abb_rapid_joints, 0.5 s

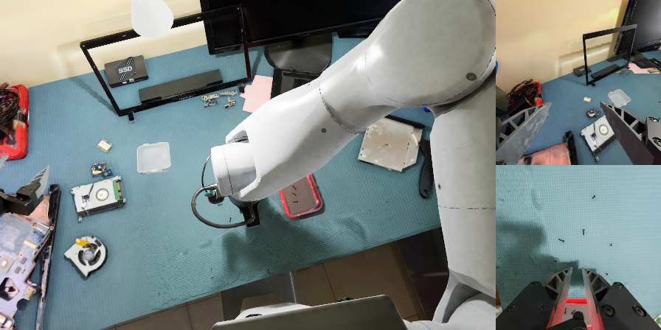R joints 15 -90 -51 -106 97 37 -2, 267 10 35, 0 1 -100, 100 8 0, 15. L joints 138 -43 -134 -112 -39 27 -37, 360 401 177, 76 -30 -57, -38 -92 -3, 78. Camera 110 29 824, 29 -4 -96, -15 -99 0
T_ROB_R: MoveAbsJ [15.3,-89.5,-51.1,-106.5,96.8,37.3,-1.8], vmax, fine, tool0;
T_ROB_R: g_MoveTo 14.7;
T_ROB_L: MoveAbsJ [138.4,-42.8,-133.6,-112.0,-38.8,26.9,-36.6], vmax, fine, tool0;
T_ROB_L: g_MoveTo 78.4;

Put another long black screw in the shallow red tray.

T_ROB_R: MoveAbsJ [13.3,-95.1,-48.7,-100.6,97.4,39.3,0.5], vmax, fine, tool0;
